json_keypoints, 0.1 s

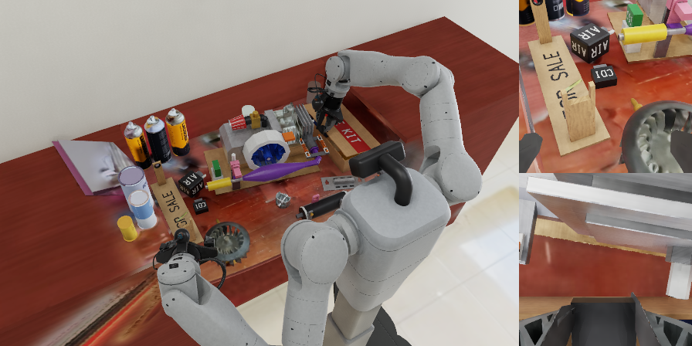R 527 -210 95, 0 22 -98, 100 -4 -1, 36. L 259 401 195, 75 -33 -57, -39 -92 3, 82. Camera -363 525 1178, 57 -31 -76, -48 -88 0
{"right": {"points": [526.9, -235.8, 211.7, 498.9, -208.8, 94.8, 555.0, -210.9, 94.3]}, "left": {"points": [169.8, 441.3, 263.8, 239.6, 354.0, 196.5, 279.3, 448.1, 193.2]}}

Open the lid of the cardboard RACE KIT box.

{"right": {"points": [528.0, -236.7, 246.3, 502.0, -217.6, 127.8, 553.9, -219.6, 127.5]}}
